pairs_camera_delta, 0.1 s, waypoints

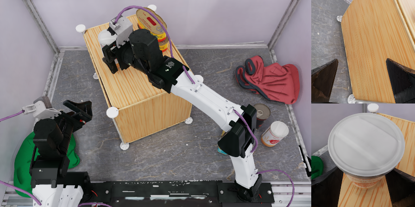R -143 -170 785, -73 -46 50, 66 -65 37, 66. L -266 17 818, -3 -75 66, 80 -42 -43, 84. Camera 961, -3 -50 -86

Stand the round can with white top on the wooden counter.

R: position x=-6 y=+4 z=+20 rotation rx=-0.3 ry=+0.1 rz=-2.3 grip=+18 | L: position x=+0 y=+0 z=+0 rotation rx=+0.1 ry=+0.0 rz=+0.0
